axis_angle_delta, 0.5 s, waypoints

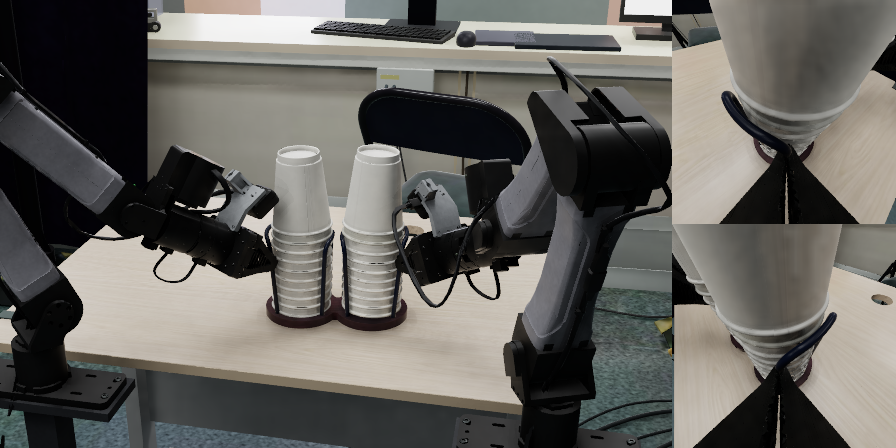R 267 -107 100, 47 74 -47, 81 -58 -10, 3. L 240 82 95, 62 -57 -54, -65 -76 6, 3. Camera -868 -253 641, 90 19 -39, 21 -98 0

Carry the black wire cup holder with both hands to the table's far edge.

right position: -0.3 0.1 3.8; rotation: 0.57 0.82 0.04 0.6; gripper: 0.0
left position: -0.1 0.4 3.6; rotation: 0.71 0.26 0.65 1.0; gripper: 0.0
